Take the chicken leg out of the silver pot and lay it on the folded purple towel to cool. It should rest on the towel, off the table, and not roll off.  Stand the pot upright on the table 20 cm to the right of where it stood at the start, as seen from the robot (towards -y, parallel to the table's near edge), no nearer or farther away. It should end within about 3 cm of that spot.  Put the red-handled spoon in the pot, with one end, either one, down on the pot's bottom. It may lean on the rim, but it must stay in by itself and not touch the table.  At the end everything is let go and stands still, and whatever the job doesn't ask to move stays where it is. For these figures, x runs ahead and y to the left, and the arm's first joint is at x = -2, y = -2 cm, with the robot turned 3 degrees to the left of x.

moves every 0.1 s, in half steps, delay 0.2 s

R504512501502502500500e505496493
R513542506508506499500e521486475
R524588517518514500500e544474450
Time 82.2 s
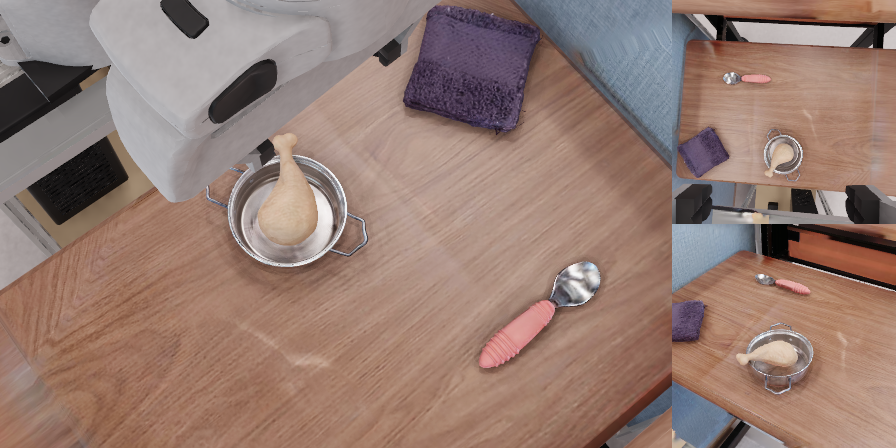C571 R496613309503600500425502434078e419530396

R532644530528524500500e572462418
R532692544535534504500e600456386
R520724560538542511500e623460363
R499736573539548517500e640470349
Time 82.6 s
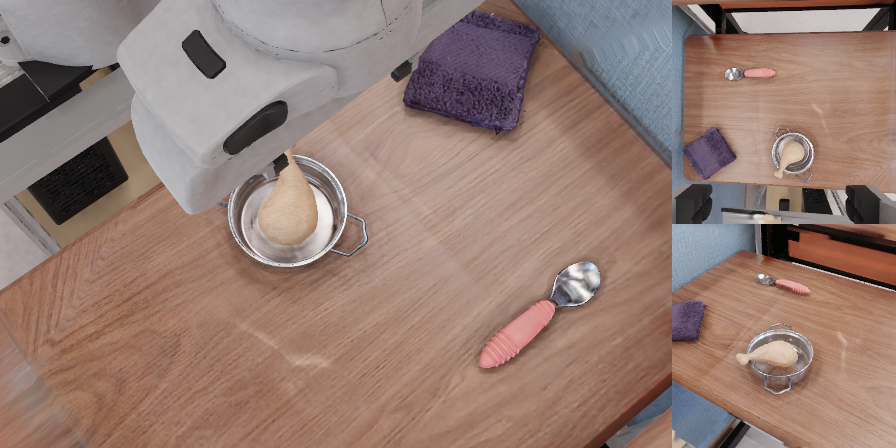C571 R499626312505599510419509442078e425527389

R474730580535552524500e647486348
R452712583528552529500e646502354
R440682578522550529500e634516371
R438644569516542528500e613522394
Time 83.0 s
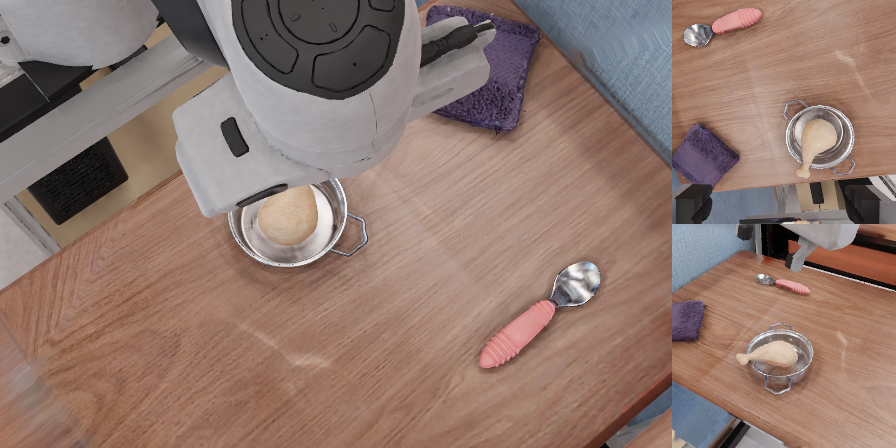C571 R496658323501596527407511465078e441524371

R452600551509530521500e583522425
R474558530504518514500e551516455
R492528515501510506500
R501510508498506502500
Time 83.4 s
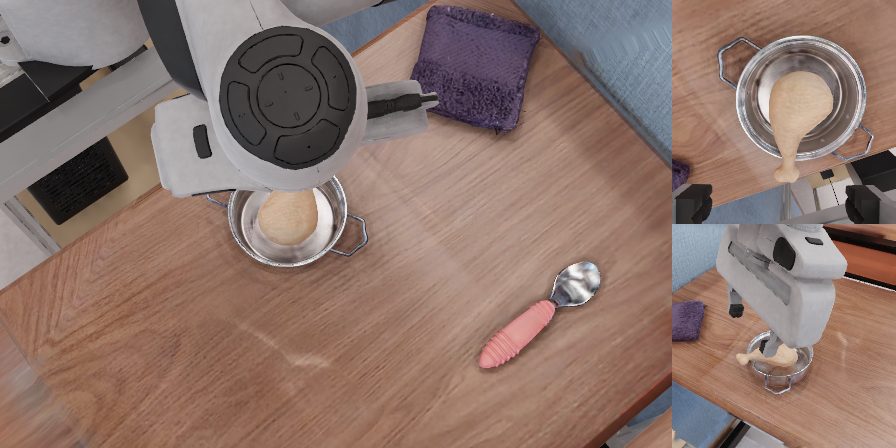C571 R487676331494594535402501481078e454526358

R505504505
R505502505
R505502505
R503502506
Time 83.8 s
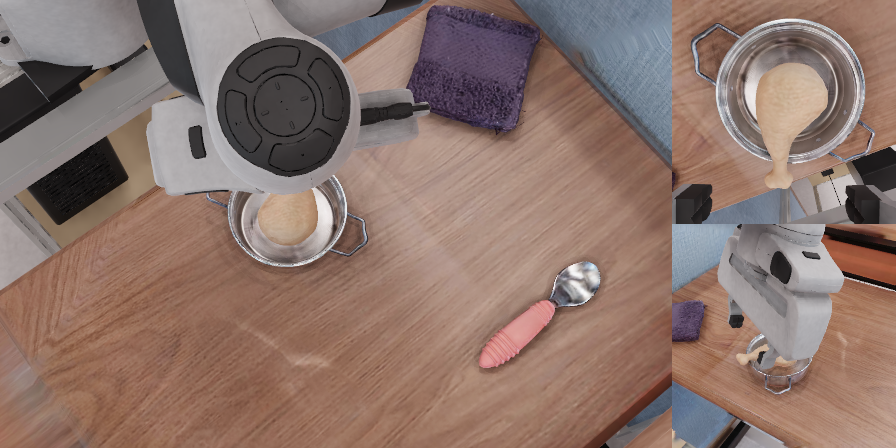C571 R487677331494594535401500483078e456526356

R501502504
R498502502
R496502503
R496502503
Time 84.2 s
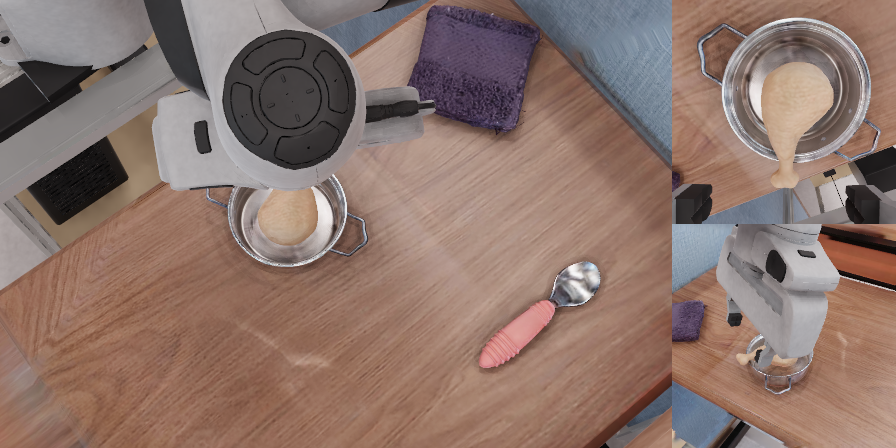C571 R488677332495594534401500483078e456526356

hold
hold
hold
hold
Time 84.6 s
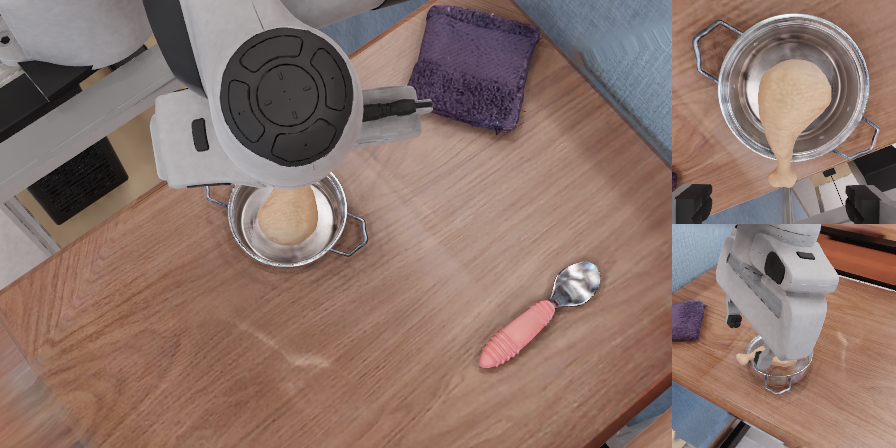C571 R487677332494594534401500484078e456526356

hold
R497520506500500500462
R494540515500502500462
R492548517500500502474
R492550517
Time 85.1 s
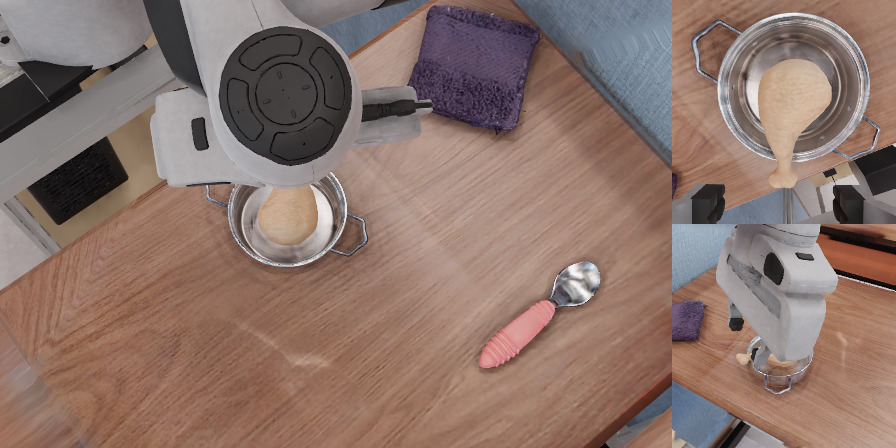C571 R487679333495594533401500486034e459527355

R495538511502496502506
R499526504
R504514497502498498495
R507506493
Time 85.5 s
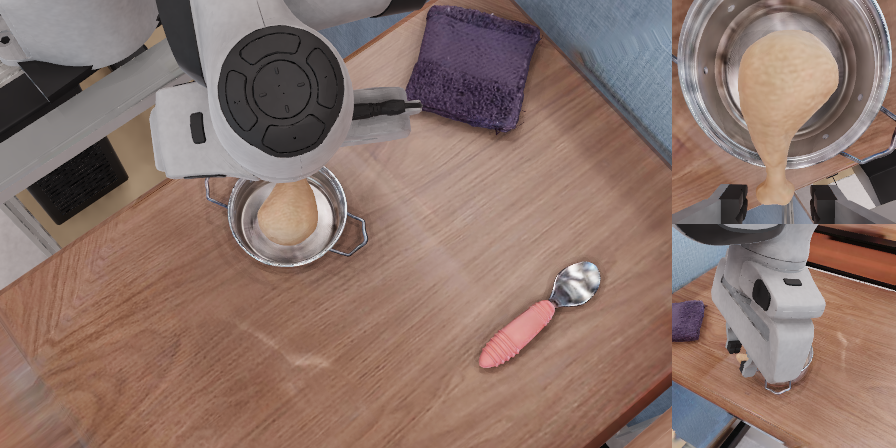C571 R485685336493594534401498486031e464529351

R509502491
R509502491
R507502493
R505502493
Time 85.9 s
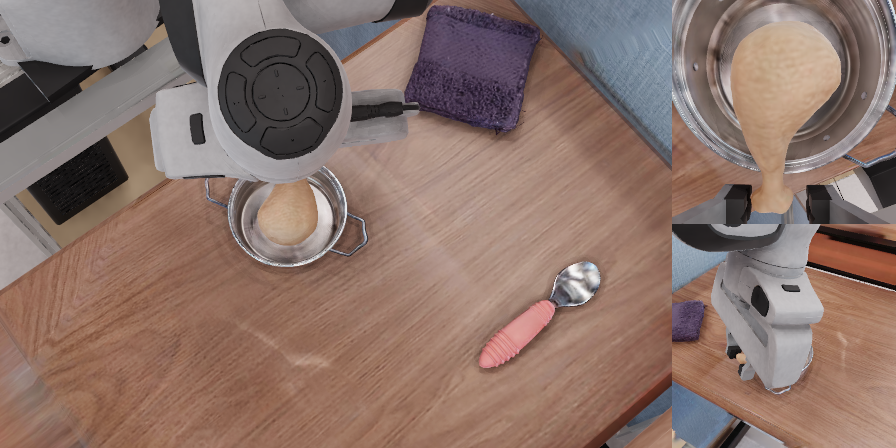C571 R486685336494594533401498486032e465530350

R501502496
hold
hold
hold
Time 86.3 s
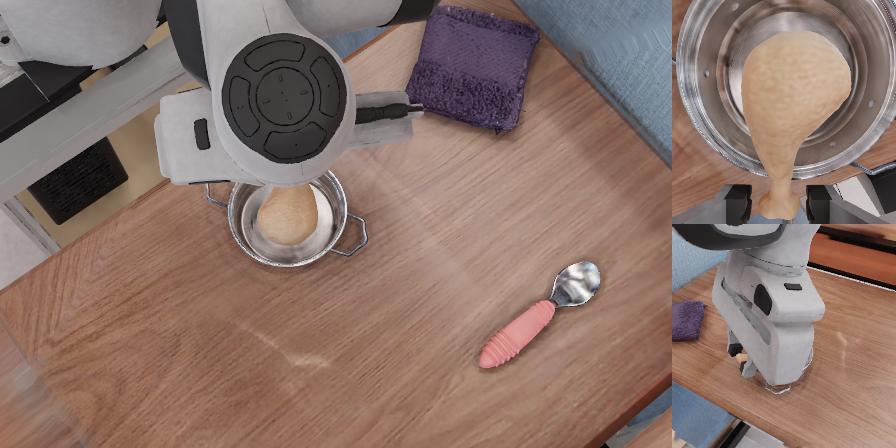C571 R487685335494594533401499485032e465530350

R498500498502500500468
R498498500502500500468
R500498500502500500479
R500498502502500500479
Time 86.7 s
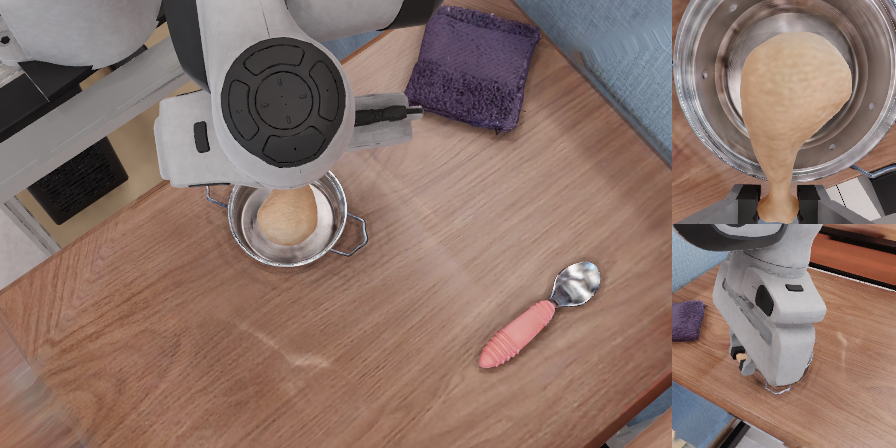C571 R486685335494594534401500485021e465530350

R500498502502500500479
R501476496
R503454490
R504432483
R503414477
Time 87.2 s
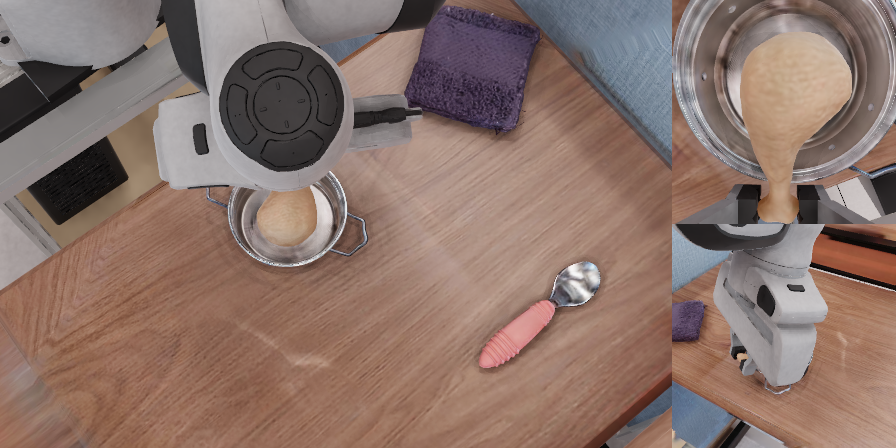C571 R487684334494593536401500484021e462529352

R502428486
R497448492
R492468503
R489484508
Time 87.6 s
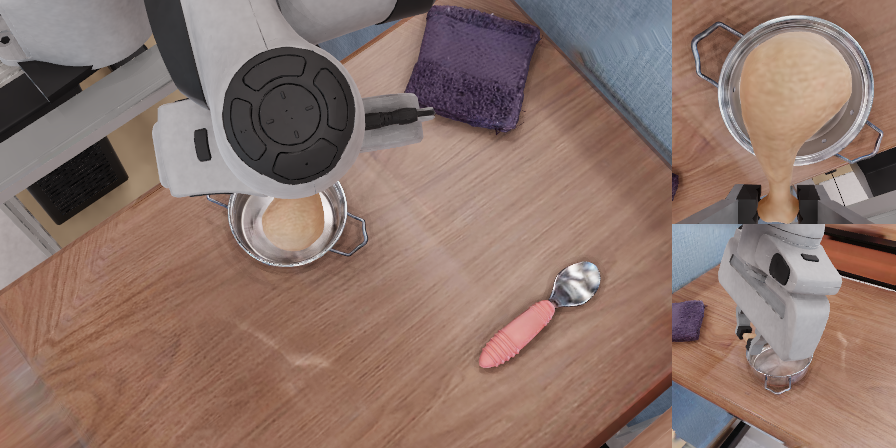C571 R488676331496593536401502484021e456526356

R487490508
R489492508
R491490505
R495492505
